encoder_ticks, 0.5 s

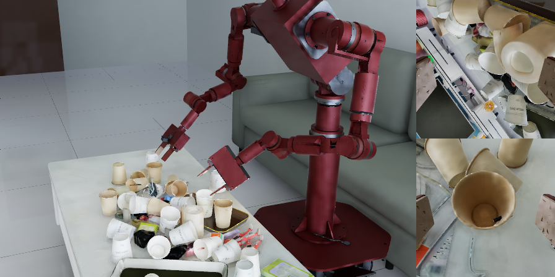R joints -57 67 71 -94 4 38 23, 450 -326 126, 69 6 -72, 9 -100 0, 74. L joints 35 75 -19 -85 26 44 46, 406 152 189, 69 -33 -64, -38 58 -72, 73. Camera 964 1673 955, -33 -88 -34, -94 35 0
1403,2811,2858,980,2091,2482,2306,74,2444,2897,1832,1084,2346,2545,2569,73

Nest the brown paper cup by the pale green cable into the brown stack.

1402,2808,2858,984,2092,2475,2306,74,2421,2837,1885,1049,2401,2561,2757,74
